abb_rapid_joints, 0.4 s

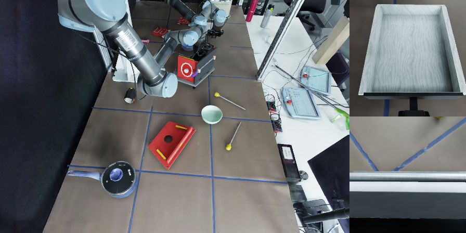R joints 34 -37 84 -97 110 101, 494 -26 131, 4 -1 -100, -59 -80 -2, 26. L joints -50 -131 -70 -79 -101 -131, 650 422 69, 1 50 -86, 100 -2 0, 27. Camera 404 -1125 1024, -3 57 -82, 100 7 1
T_ROB_R: MoveAbsJ [34.0,-37.3,84.3,-97.4,110.2,101.0], vmax, fine, tool0;
T_ROB_R: g_MoveTo 26.2;
T_ROB_L: MoveAbsJ [-50.1,-131.5,-70.3,-79.0,-101.4,-131.0], vmax, fine, tool0;
T_ROB_L: g_MoveTo 26.9;

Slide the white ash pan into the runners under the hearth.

T_ROB_R: g_MoveTo 0.0;
T_ROB_L: MoveAbsJ [-50.4,-131.3,-70.8,-78.5,-101.4,-130.8], vmax, fine, tool0;
T_ROB_L: g_MoveTo 0.0;
